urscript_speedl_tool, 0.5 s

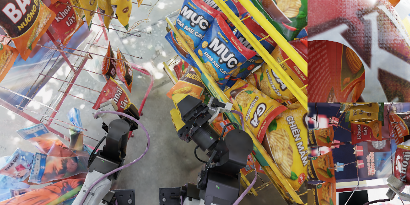R 67 538 183, -64 8 76, 4 100 -7, 91. L -99 733 238, 0 45 89, 86 -45 23, 56. Camera 1427, 2 94 34, 100 -2 0

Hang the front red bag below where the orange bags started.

speedl(in_tool([0.000, 0.000, 0.000, 0.00, 0.00, 0.00]), a=5) # right
rq_move(7) # right
speedl(in_tool([-0.009, -0.060, 0.022, 0.18, 0.03, 0.35]), a=5) # left
rq_move(112) # left
